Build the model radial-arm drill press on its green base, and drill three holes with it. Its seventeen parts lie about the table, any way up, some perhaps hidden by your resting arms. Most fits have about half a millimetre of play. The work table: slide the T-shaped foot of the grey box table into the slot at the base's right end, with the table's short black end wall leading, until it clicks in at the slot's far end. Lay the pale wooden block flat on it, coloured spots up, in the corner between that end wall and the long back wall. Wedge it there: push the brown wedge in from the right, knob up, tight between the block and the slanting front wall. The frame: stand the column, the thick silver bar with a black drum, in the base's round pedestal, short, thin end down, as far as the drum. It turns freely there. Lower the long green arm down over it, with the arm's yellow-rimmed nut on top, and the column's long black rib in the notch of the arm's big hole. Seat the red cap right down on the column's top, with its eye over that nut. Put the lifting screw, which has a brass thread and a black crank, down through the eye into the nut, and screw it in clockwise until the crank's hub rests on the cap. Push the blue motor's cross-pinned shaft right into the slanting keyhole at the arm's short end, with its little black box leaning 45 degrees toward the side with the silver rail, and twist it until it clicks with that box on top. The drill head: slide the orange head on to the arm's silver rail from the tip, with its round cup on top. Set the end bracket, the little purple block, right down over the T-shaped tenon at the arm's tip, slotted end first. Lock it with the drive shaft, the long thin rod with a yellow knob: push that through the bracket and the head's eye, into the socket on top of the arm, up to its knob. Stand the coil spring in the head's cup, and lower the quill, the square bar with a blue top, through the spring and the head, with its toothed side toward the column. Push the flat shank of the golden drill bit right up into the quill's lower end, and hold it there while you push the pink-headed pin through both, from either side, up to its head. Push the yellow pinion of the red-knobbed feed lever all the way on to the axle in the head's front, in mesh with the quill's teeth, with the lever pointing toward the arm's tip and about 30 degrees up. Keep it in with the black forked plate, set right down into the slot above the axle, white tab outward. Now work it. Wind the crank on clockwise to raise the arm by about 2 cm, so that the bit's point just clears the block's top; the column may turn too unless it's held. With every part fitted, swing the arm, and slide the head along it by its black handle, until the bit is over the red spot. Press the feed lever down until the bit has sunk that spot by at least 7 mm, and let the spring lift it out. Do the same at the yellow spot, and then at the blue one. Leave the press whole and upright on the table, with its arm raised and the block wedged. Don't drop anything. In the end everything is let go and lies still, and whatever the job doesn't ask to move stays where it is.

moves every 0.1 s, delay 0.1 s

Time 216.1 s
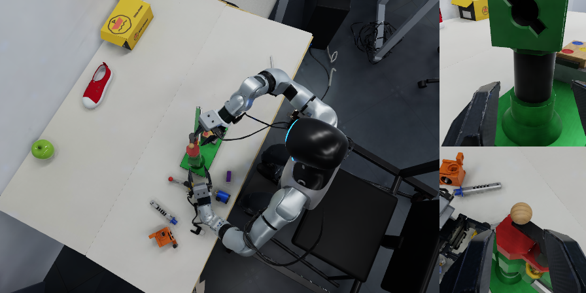C577 R486721309430551451443500582032e546711354 L479768298479501598598499521048e519742232

R487510495 L498499518
R491507497 L499501512
R492505497 L499501510
R494504496 L498501509
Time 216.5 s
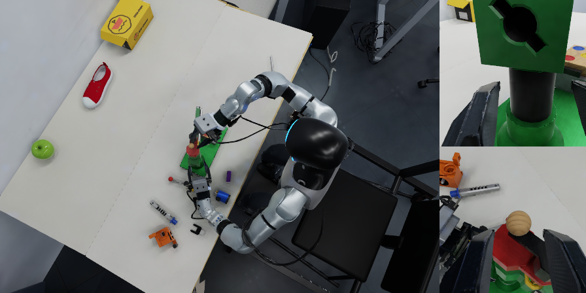C577 R483724307430552451443501582032e544712352 L478768303480502598598499520048e518743234

R493505495 L497500509
R494504495 L497500508
R494504495 L496500508
R494503495 L496500508
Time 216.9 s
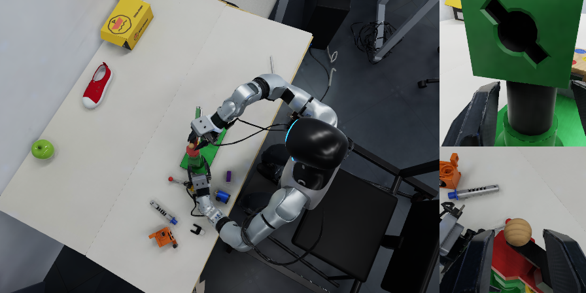C577 R481726306430552451443501582032e543713351 L478767306480502598598499520048e517743236

R495502497 L497501506
R497501498 L497501503
R498499499 L498500502
R499498498 L498499501
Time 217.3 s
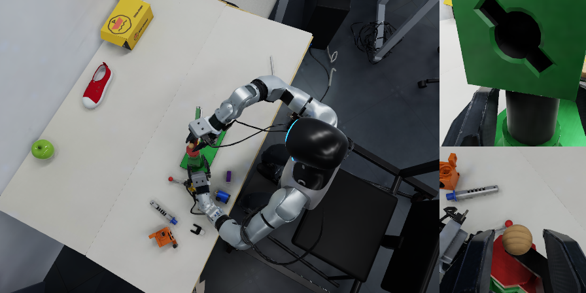C577 R479727305430552451444501583032e543713350 L477768307480502598598499520048e517744237

R500498499 L498499501
R500498498 L498499501
R500498498 L498499501
R500498499
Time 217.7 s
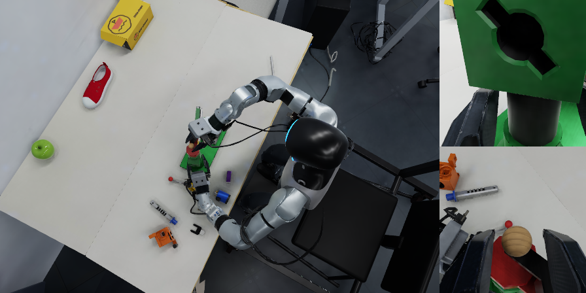C577 R479727305429552451444501583032e542713350 L477768307480502598598499520048e517744237

hold
hold
hold
hold
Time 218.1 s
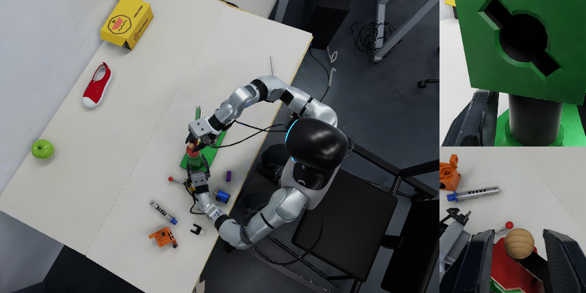C577 R479727305430551451443501582032e542713350 L477768307480502598598499520048e516744237

R500500500500500500468 L500500500500500500460
R500500500500500500468 L500499500500500500460
R500500500500500500482 L500500500500500500465
R500500500500500500484 L501499500501500500466
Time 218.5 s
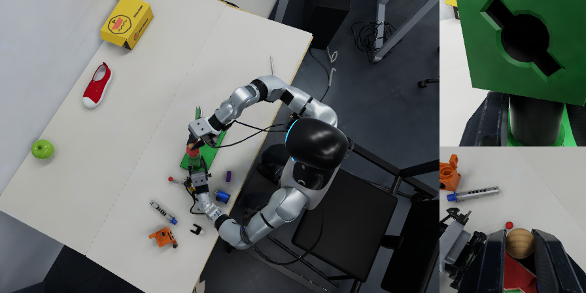C577 R479727305430551451443501582017e542713350 L477768307480502598598499520034e516744237

R500500500500500500484 L500500500500500500466
R500500500500500500484 L500499500500500500466
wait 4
R497500501
R494501501
R492501502
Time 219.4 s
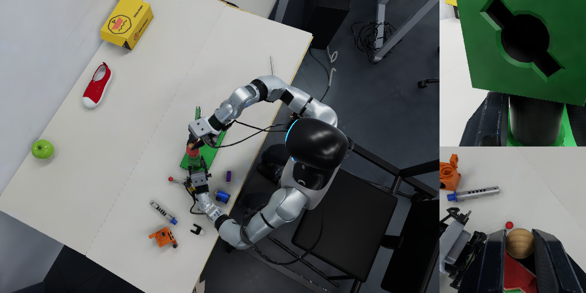C577 R479727305430552451443501582017e542713349 L477768307479503598598499521034e516744237

R491501503
R492501503
R491502504
R492502505
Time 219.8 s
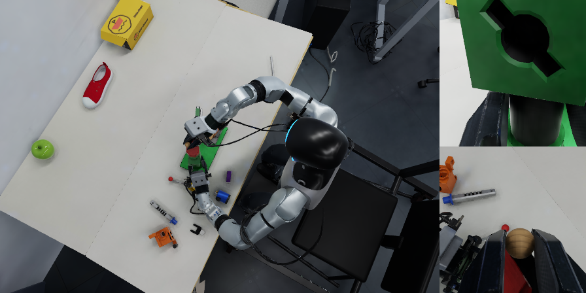C577 R476727306430551451443501582017e542712348 L477768307479503598598499521034e516744237

R493502505
R493502506
R494502506
R494502507
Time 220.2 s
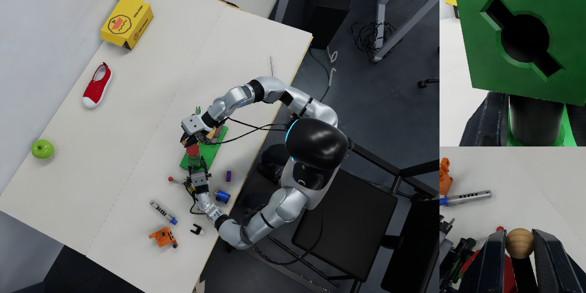C577 R473727308429551451443501582017e541711348 L477768307479503598598499521034e516744237

R495502507
R495502508
R496502508
R496502509
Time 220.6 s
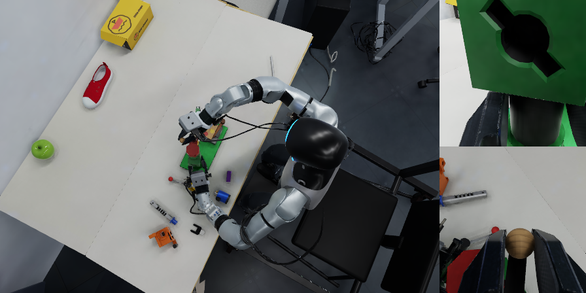C577 R472727310430551451443501582017e541710347 L477768307479503598598499521034e516744237

R497502509
R498502510
R499502510
R500502510
